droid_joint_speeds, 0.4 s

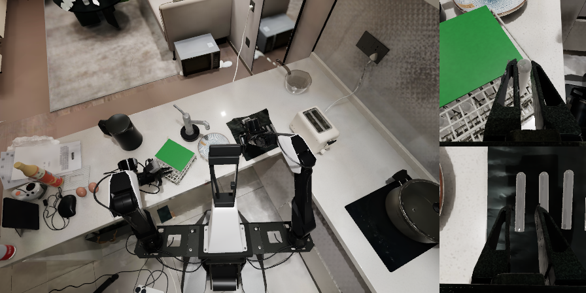R joints 29 108 -78 2 -12 -2, 462 -130 71, 55 20 -81, 35 -94 0, 20. L joints 22 74 -24 -2 -71 67, 251 249 138, 43 -80 -41, -88 -47 -1, 10. Camera -96 26 1042, 46 -1 -89, -2 -100 0

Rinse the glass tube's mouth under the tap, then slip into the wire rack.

[0.00, 0.00, 0.00, 0.00, 0.00, 0.00, 0.78, -0.01, 0.00, 0.01, -0.02, 0.00, -0.01, 1.00]
